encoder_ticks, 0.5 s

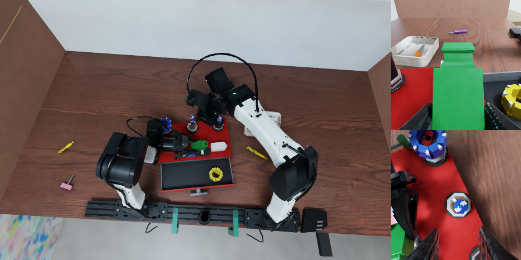R joints 34 109 101 -58 -20 -37, 348 53 205, 14 49 -86, 96 -27 0, 32. L joints -9 104 24 45 77 34, 255 53 103, 6 -99 -14, -100 -6 0, 30. Camera -15 52 931, 38 1 -92, 7 -100 1
2439,3290,3200,1391,1826,1626,32,1946,3236,2325,2561,2921,2439,30

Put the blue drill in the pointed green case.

2452,3311,3220,1392,1846,1652,32,1946,3236,2325,2561,2921,2439,0
